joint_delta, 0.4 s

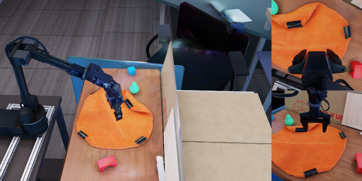R joints -2 4 21 7 57 -30, 312 7 77, 14 8 -99, 43 -90 -2, 51. Camera 415 -656 838, -3 71 -70, 100 5 0

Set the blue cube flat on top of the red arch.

R619509476479504613501
